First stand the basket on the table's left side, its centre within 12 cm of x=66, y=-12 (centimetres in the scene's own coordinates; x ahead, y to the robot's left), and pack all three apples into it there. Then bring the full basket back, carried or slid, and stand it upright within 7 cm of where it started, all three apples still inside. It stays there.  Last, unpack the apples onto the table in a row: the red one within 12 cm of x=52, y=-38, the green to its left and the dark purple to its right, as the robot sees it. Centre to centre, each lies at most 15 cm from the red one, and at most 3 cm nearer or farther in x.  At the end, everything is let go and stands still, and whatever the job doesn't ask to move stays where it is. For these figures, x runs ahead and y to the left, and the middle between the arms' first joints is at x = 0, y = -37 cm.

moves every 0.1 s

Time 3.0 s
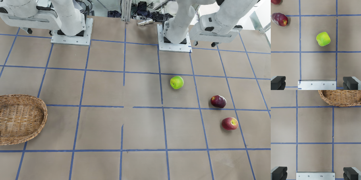C567 R412636370501600501400501501078e412548483 L600636370501600503400501502079e599548483

R498501498500500500470
R495502496500500499470
R484506489499501498485
R473510481498502497507
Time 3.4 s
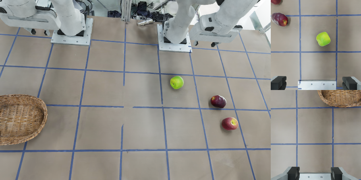C567 R411636369502600500400502502046e412548483 L600636370501600503400501502078e599548483

R463515474498503496505
R458518471499503495500
R456520468499503495500
R457520467499502495500
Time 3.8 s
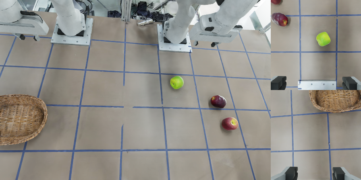C567 R400640362507600495400507506049e411545475 L600636370501600503400501502078e599548483

R458520466499502495500
R460520466499502495500
R460520466499503494500
R459520466499503494500
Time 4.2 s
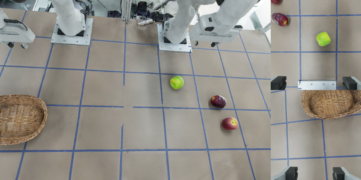C567 R388643354511599492401512509049e408542463 L600636370501600503400501502078e599548483

R459521466499503495500
R458521466499503495500
R458521466499502495500
R458521465499502495500
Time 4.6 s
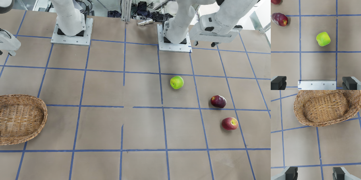C567 R377647346517598489402518513049e406542450 L600636370501600503400501502078e599548483

R458522465498502495500
R458522465498502495500
R458523465498502496500
R457523465498502496500
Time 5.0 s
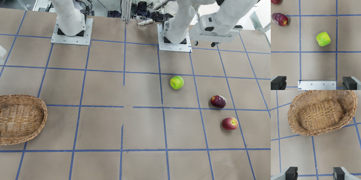C567 R365651338522596485404524515049e404543436 L600636370501600503400501502078e599548483

R457523465499503496500
R457523466499502495500
R458523466499502494500
R459524466499502493500
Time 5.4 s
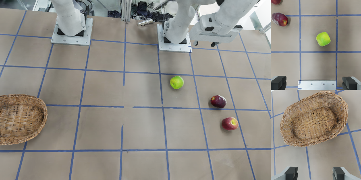C567 R354656330524595480406528519049e401547423 L600636370501600503400501502078e599548483

R460526466498503492500
R461528465498503492500
R464530464498502493500
R466532464499501494500
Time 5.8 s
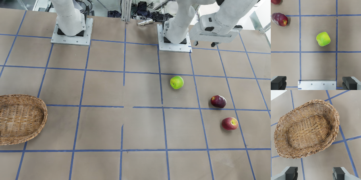C567 R342661321528593476409534522049e397554411 L600636370501600503400501502078e599548483

R471533465499500494500
R474533466499499495500
R478531469499499495500
R480529472499499495500
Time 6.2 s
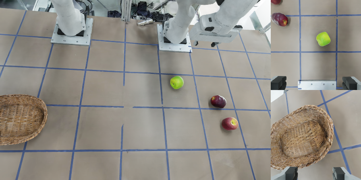C567 R335669314531592474410537523049e392562401 L600636370501600503400501502078e599548483

R484526475499500496500
R486523478499500496500
R488521481499499496500
R489520482499499496500
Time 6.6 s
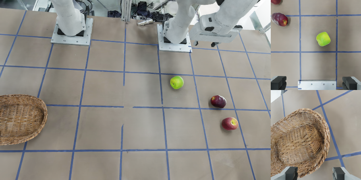C567 R331674309531591473411538524049e388568396 L600636370501600503400501502078e599548483

R490520483499499496500
R490520483499499495500
R491521483499500495500
R491521483498500496500
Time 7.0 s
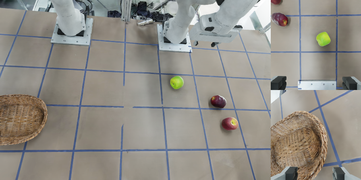C567 R329678305533590472412540525049e386573392 L600636370501600503400501502078e599548483

R491520485499500496500
R493519486499499496500
R493516488499499496500
R494515488499499496500
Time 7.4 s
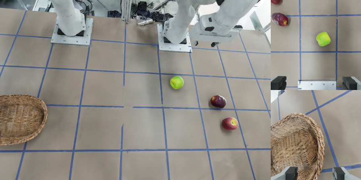C567 R327682302534590472412541525049e383577390 L600636370501600503400501502078e599548483

R495514489499500496500
R495513490499500496500
R495513490499500496500
R495513490499500496500
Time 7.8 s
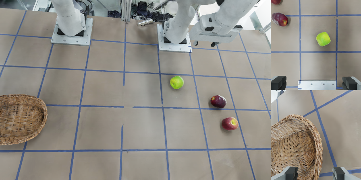C567 R326684300534589471413542525049e382580389 L600636370501600503400501502078e599548483

R496512492499500497500
R498510494499500497500
R499508495499499497500
R500506496499499497500
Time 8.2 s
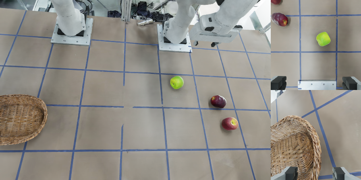C567 R325685300535589471413542525049e381581388 L600636370501600503400501502078e599548483

R499506496
R499506497
R499506497
R499505498
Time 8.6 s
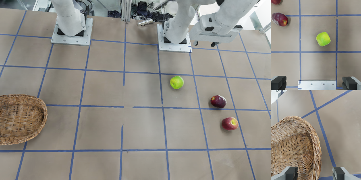C567 R325686299537588470414544524049e380582388 L600636370501600503400501502078e599548483

R500502498
R500500499
hold
hold
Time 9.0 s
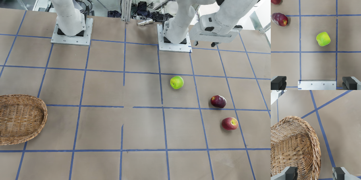C567 R325687298537588470414545524049e380584387 L600636370501600503400501502078e599548483

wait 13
R501501501
R502503500
R503508497
R504513495
R507520492
R508527490
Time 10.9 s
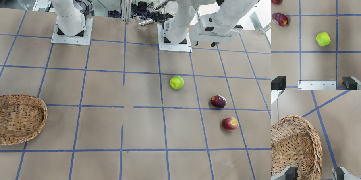C567 R327689298538588471414546523049e380584387 L600636370501600503400501502078e599548483

R509532487
R507534485
R505532484499501503500
R504529483499501503500
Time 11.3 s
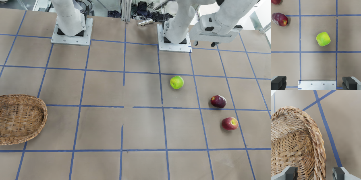C567 R331696297540587472415547524049e380588385 L600636370501600503400501502078e599548483

R500521484499501503500
R497514486499501503500
R495509488499501504460
R495507489499501503460
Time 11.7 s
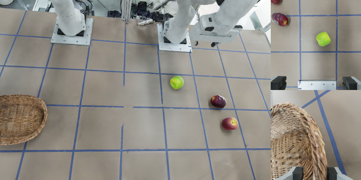C567 R332699296540587472415546523024e379590384 L600636370501600503400501502078e599548483

R495506490499501503469
R496506490499501503485
R496505491499501503485
R497504493499501502485
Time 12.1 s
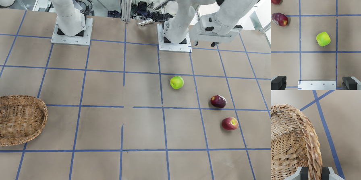C567 R331700294538588471414545523016e379591383 L600636370501600503400501502078e599548483

R499503496
R499501497
R503488498
R505474499
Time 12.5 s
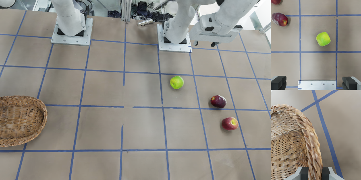C567 R330699293537588470413544523015e380591383 L600636370501600503400501502078e599548483

R517466500
R529458503
R528462507
R538470512502502499490
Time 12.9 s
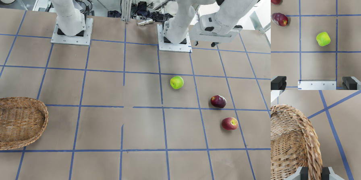C567 R335693289537588469413544522015e383588383 L600636370501600503400501502078e599548483

R544478517503503499490
R551484519503503499490
R556486519502503498490
R558486519502503498490
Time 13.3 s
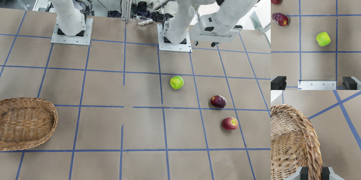C567 R348692289535589470412543523015e389582384 L600636370501600503400501502078e599548483

R558485519501503498490
R557484520501503498490
R556483520501503497490
R556483520501502497490
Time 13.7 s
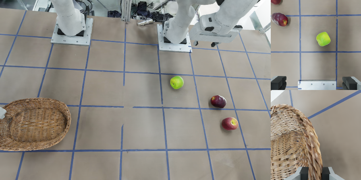C567 R363692290535589469413543524015e395577385 L600636370501600503400501502078e599548483

R555483520501502497490
R555484519501502498490
R555484519501502498490
R555484519501502498490
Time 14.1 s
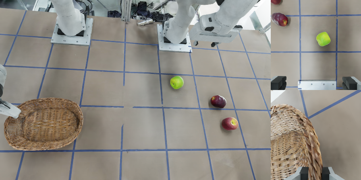C567 R378692290535588469413543524015e401574387 L600636370501600503400501502078e599548483

R555484519501503498490
R554485519501503498490
R553485519502502499490
R553485519
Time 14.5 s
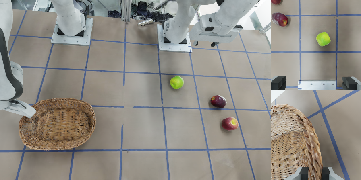C567 R393692291535588469413543526015e406571388 L600636370501600503400501502078e599548483

R552485518501502499490
R552484518
R552485518
R551485518 L501501498
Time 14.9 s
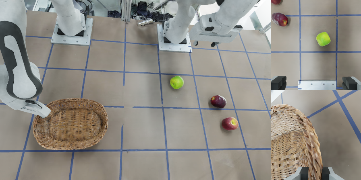C567 R409692291534588468414543526015e412570389 L600636370501600503400501502078e599548483

R551485517 L503503496
R550485517501502498490 L510509487500497500500
R550485517501502498490 L518516477500495500500
R550485517 L524523468500494500500
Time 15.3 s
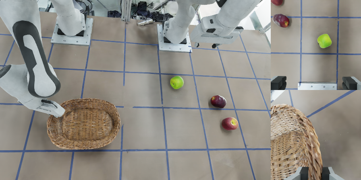C567 R424692292535588468414544527015e417569389 L603637367501600501400501499078e599547480

R549485517 L528528462501493500500
R549486516501502499490 L529530459502493500500
R549486516 L529530458502493499500
R548486515 L529530457502493499500
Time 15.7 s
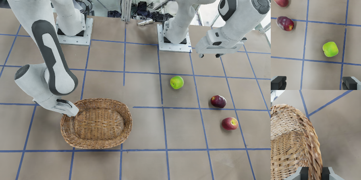C567 R439691293535588468415544528015e423569390 L610644358500600501400500492078e599543465

R548487514 L529530458502493499500
R547488514 L529530458502493499500
R547489512501502500490 L529530458502493499500
R547490511 L529530458501493499500
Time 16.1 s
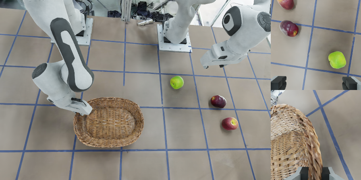C567 R454690295535588468415544529015e429569391 L618651347500600501401500486078e601541449

R548491509 L529531457501492499500
R548492507 L529531457501492499500
R548493504 L529531457501492499500
R548494502500501500490 L528531457501492500500
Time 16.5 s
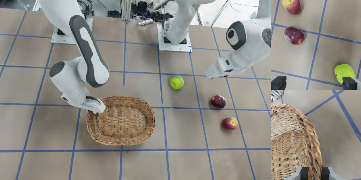C567 R469689297535588468416544530015e435570393 L626658337501600501402501480078e603543434

R548495501 L528532457501491500500
R547495500 L527532457500491500500
R547495500 L527532457500491500500
R547495500 L527532457500491500500
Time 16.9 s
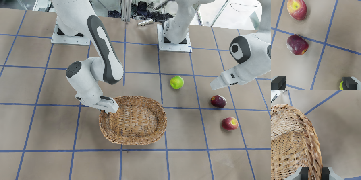C567 R484689298535588468416545531015e442573394 L634665326501600501404501473078e606547420

R547495499499501502490 L528532457500491501500
R547495499 L528532457500491501500
R548495499 L529533457500491500500
R544495498499502501490 L527531459500492500500
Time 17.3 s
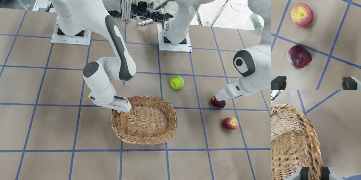C567 R498689298535588468416544531015e450576395 L641672316500600501406500466078e609553408

R541495498 L525530461500492500500
R535495497 L522527464500493500500
R532494496 L520525467500493500500
R527495496 L517522472500494500500
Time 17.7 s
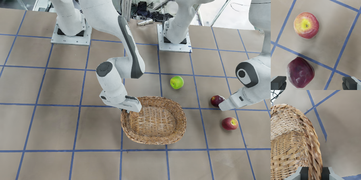C567 R510690299534588466416545532015e457580397 L647678307500600500408500460078e612560399

R523496497 L515519475500495500500
R520498497 L513517478500495500500
R518500498 L513516480501495501500
R517502498 L512516481501495501500
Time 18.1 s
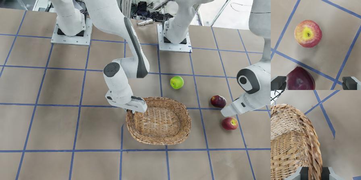C567 R516691298534588466416545532015e460583398 L651682302501600499409500457078e614565394

R516504498 L512516482501495501500
R514507498 L512516482501495501500
R513509498 L511516482502495501500
R509510498 L511515483502496501500
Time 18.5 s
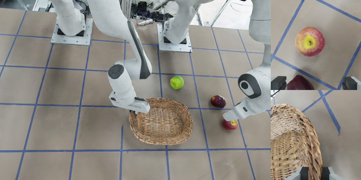C567 R520695299534588466416545532015e463587397 L654685298501600499411500455078e616569391

R507509497 L510514484502496501500
R505507497 L508513486502496501500
R505505497 L507512488502496501500
R504503497 L506511489502497501500
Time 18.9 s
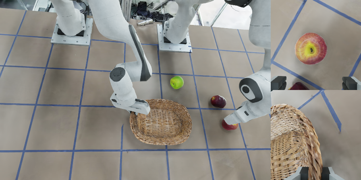C567 R521699298533588466416544532015e464590396 L656687295501600499412500453078e617573388

R504503498 L506510490502497501500
R503504499 L507510490501497501500
R502505499 L506509491501497501500
R502505500 L504508494502497501500
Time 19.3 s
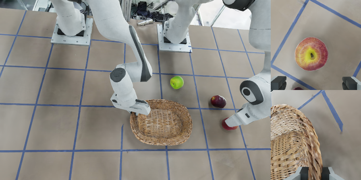C567 R521699298533588466416544532015e464591396 L658688292501600498412500452078e617575386

R502505500 L502507496502497501500
R502505500 L501506497502498501500
R502505500 L501505497
R502505500 L500505498
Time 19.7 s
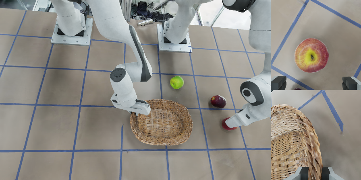C567 R521699298533588466416544532015e464591396 L658689292501600499413500451078e618576386

R501505500 L501505498
R501505500 L500504498
R501505501 L500502499
R501505501
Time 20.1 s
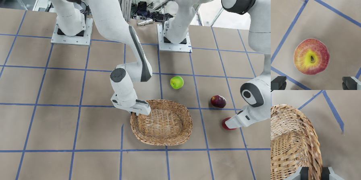C567 R522699298534588466416544532015e464591396 L658690291500600500413500450078e618577385

R500505501
R500505501
R500505501
R500505501
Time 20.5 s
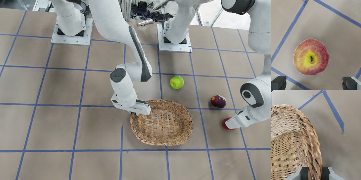C567 R522699298534588466416544532015e464591395 L658690291500600500413500451078e618578385

R500505501
R500505501
R500505501
R500505501501501500526
R500505501501501500526
R500505501501500500524
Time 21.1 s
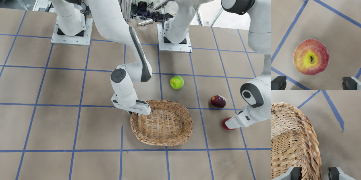C567 R522701298534588467417544533040e464592395 L658690291500600500413500451078e618578385

hold
R499495499
R499492498
R499492500
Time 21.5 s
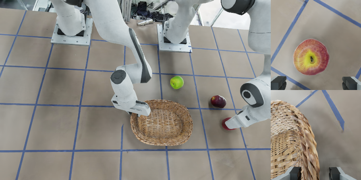C567 R522702297534588467417544533038e464593395 L658690291500600500413500451078e618578385

R499494502
R498496503
R496491505 L500500501
R494487507 L501501501
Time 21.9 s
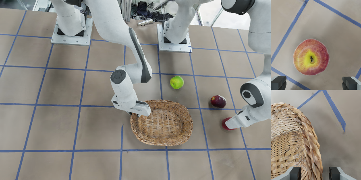C567 R522700297534588466417545532038e463592395 L658690291500600500413500451078e618578385

R487476511 L503504501
R479467516 L505508501
R474462519 L507511501
R466461517 L506514500
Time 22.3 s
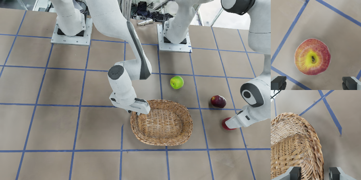C567 R519692298535587465418546533038e461585397 L659690292500600501413501450078e618578384

R459464515 L505517499
R453467512501498502500 L504519498
R460476512502498502500 L504517496
R461478511502498502500 L505517494
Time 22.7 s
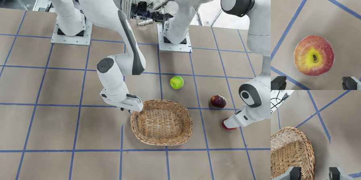C567 R509682297534587464418546534038e455576399 L659694293500600502414501450078e618579384

R463479512502497502500 L505517492
R464480512503497502500 L506517491
R466481511503496501500 L506516490497501500500
R470483511503496501500 L507515488497501500500
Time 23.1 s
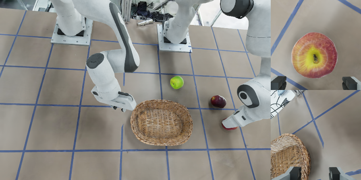C567 R500676297533587464418545534038e450570401 L659696294500600503414501449078e618580383

R474486511503496501500 L508514486497501499500
R479490511503497501500 L508513485497501499500
R485494512503497501500 L508512486497501499500
R490497511503497501500 L509512486497501499500
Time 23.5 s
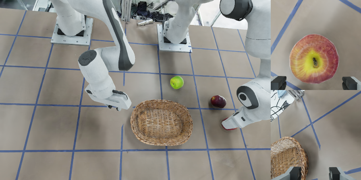C567 R495673297533587464418545534038e446567402 L659698293500600503414501449078e619582382

R493500511503497501500 L509512485497501500500
R494501510503497501500 L510511483497501500500
R494501509503497501500 L511511482497501500500
R494501509503497501500 L510510482497501500500
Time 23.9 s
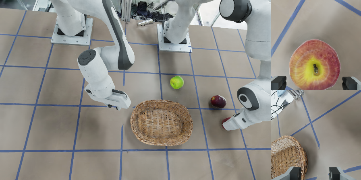C567 R494673298533588465417545534038e446566403 L661698291500600502414501449078e619584381

R494500507502497501500 L510510482
R495499505 L508509484
R497499503 L507509487
L505508490
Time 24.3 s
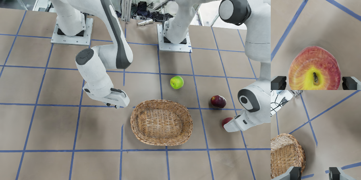C567 R493673300533588467416544532038e445565404 L662699289501600501414501449078e620586380

L504508491
L504507492
R502501499 L503507493
R502501499 L502505495
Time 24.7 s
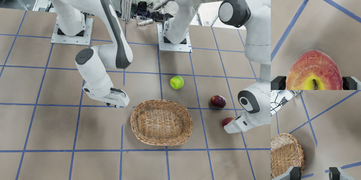C567 R493673300533589467416543532038e445565404 L663700287500600500414500449078e621587380

R502501499 L501503497
R502501499
R502501499
R502501499 L499498501
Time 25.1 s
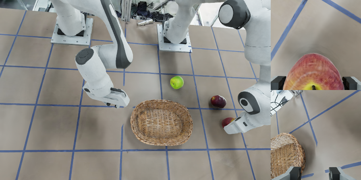C567 R493673300533589467416543532038e445565404 L663701286500600500413500450078e621589379

R501501498 L499498501
R501501498 L499498502
R500501498 L499498502
R500501498 L499498502
R500501498 L499498502
R500501498 L499498502
R501501498 L499498502
R501501498 L499498502
R501501498 L499498502
R501501498 L499499502
R501501498 L499499502
R501500498 L499499502
L499499502
L499500502
hold
